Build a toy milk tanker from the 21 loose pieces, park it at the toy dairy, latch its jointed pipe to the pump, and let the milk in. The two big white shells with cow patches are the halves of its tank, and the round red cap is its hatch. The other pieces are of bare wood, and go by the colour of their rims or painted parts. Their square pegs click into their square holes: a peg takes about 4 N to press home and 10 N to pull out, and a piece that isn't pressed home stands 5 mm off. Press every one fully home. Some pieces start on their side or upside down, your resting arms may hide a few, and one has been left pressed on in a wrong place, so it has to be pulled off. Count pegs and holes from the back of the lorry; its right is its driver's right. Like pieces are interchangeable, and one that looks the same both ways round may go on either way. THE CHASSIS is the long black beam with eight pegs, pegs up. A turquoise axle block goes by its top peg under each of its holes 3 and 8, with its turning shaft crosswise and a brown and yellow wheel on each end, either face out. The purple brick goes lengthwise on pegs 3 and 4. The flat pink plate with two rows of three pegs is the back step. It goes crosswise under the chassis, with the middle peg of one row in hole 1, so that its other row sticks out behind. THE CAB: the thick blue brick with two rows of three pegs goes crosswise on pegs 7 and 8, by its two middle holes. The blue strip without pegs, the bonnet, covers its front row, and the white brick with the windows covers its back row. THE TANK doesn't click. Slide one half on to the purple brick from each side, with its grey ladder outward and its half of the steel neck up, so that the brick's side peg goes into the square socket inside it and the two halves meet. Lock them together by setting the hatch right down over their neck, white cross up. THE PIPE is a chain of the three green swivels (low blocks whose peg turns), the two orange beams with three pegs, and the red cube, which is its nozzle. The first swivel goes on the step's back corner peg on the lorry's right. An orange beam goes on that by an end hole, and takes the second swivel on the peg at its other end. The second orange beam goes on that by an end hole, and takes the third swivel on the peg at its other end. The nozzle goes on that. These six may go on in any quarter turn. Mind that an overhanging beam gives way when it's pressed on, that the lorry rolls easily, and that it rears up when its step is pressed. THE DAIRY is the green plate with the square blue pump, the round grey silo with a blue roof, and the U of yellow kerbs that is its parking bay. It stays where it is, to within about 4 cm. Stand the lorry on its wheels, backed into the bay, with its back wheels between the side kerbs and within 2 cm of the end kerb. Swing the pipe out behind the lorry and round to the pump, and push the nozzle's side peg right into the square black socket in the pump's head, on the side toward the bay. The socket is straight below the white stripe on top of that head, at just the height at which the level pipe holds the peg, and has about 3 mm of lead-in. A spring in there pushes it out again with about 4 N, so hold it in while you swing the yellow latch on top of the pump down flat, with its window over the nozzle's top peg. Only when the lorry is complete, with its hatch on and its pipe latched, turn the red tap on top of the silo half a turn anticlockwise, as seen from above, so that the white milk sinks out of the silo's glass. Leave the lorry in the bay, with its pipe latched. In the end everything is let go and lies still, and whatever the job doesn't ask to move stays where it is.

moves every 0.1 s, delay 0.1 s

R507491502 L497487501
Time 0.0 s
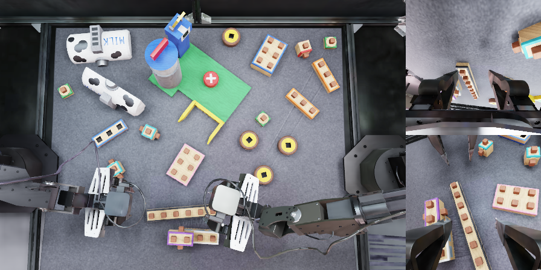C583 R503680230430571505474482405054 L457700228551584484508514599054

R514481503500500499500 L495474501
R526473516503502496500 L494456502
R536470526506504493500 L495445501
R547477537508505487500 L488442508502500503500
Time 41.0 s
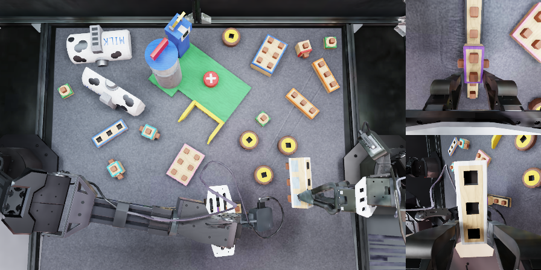C583 R549651239423564501436423498031 L508704223494600501489498599031

L501496500
L501496500
L500497499
L501496500
L501499501
L500503500
L499507501
L498508500
L498510501
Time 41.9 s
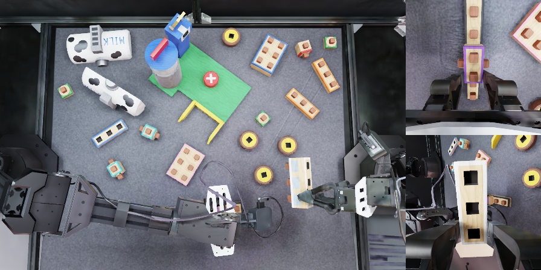C583 R549651239423564501436423498031 L508704224494600501489498599031

L498513500
L498512501
L498512500
L498512500
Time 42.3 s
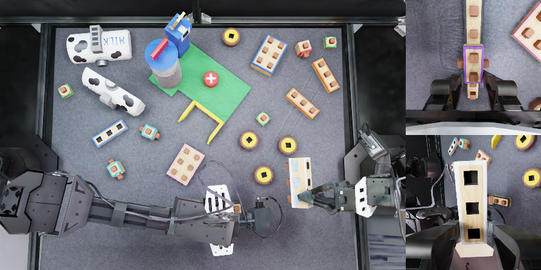C583 R549651239423564501436423498031 L508705224496600501489499599031

L498511501
L497512501
L498512501
L499507501
L500502500
L501498500
L502496500
L501497501
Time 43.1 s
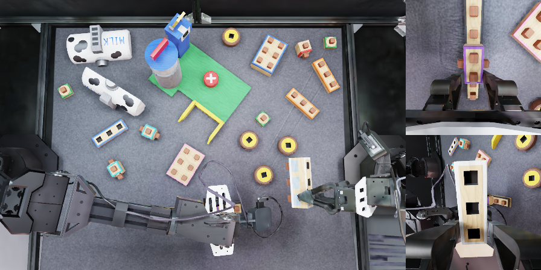C583 R549651239423564501436423498031 L508705223494600501489498599031

L501497501
L502497500
L501498499
L501498499
L502497500
L502497500
L502497501
L502497499
L502497499
L501498500
L502496500
L502496500
L502497500
L502497500
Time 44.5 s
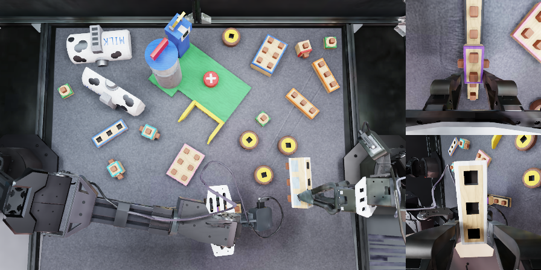C583 R549651239423564501436423498031 L508705223493600501489498599031

L502497500
L502497500
L502497500500499499524
L501497500500499499524
L502496500500499499520
L503490499
L505487499499500496500
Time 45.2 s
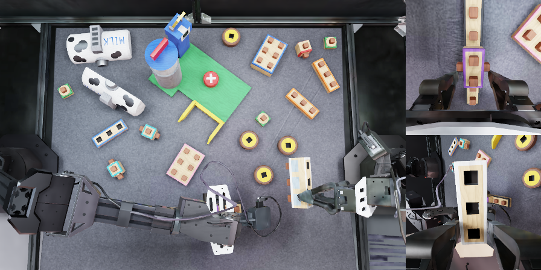C583 R549651239423564501436423498031 L507708224490600502489497599053

L505487498499500496500
L505486500500499496500
L505474499500499496500
L504462499499499496500
L504442499499499495500
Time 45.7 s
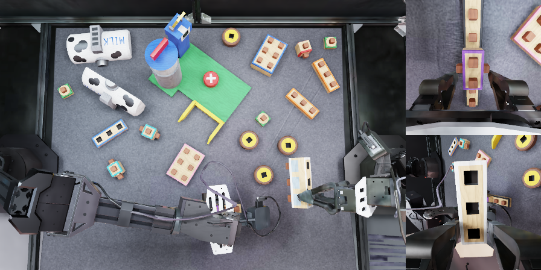C583 R549651239423564501436423498031 L506707224489599502489497599053

L504424499499499494500
L502409500499499493500
L499402500498499492500
L509411484490493480500
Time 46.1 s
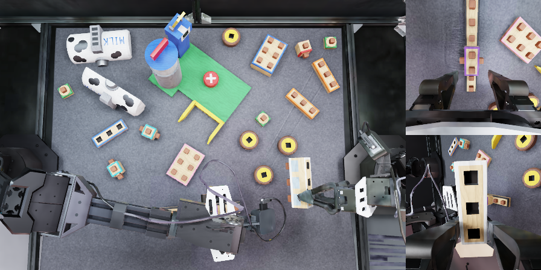C583 R549651239423564501436423498031 L506687224488599502489496599053

L519421466483487469500
L523437454475480461500
L519450448470477458500
R490503499500500504490 L509456457466473458500
